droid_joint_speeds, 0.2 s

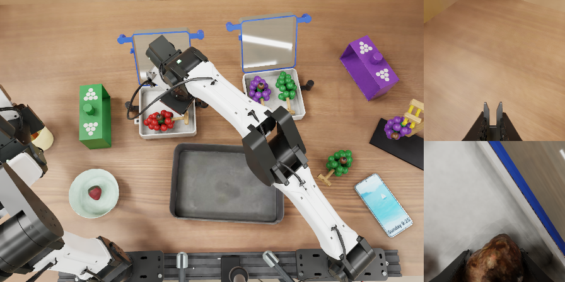R joints 41 154 139 -64 0 -15, 420 118 22, 14 13 -98, 83 -56 5, 34. L joints 37 99 40 30 7 4, 367 510 109, 76 42 -50, 50 -87 1, 12. Camera 28 34 902, 30 0 -95, -2 -100 -1

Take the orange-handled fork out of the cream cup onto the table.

[0.02, -0.97, -0.93, 0.27, -0.01, -0.03, 0.68, -0.03, -0.23, 0.20, -0.59, -0.02, -0.02, 0.92]
